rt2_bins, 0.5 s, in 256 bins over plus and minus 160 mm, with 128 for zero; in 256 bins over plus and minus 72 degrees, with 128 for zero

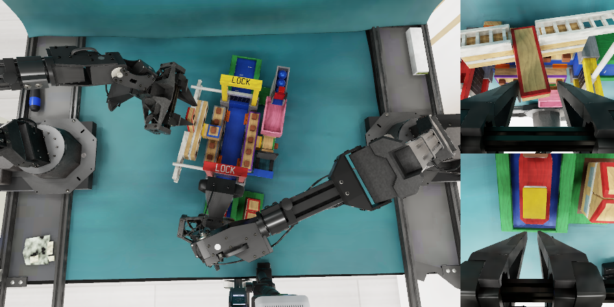R -188 41 76, 16 -2 -99, -18 -98 -1, 10. L 72 101 153, -11 -50 -86, 98 -20 0, 42. Camera -164 7 800, 21 0 -98, -2 -100 0

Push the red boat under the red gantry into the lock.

0 128 128 128 128 128 128 215 131 127 128 128 128 128 77
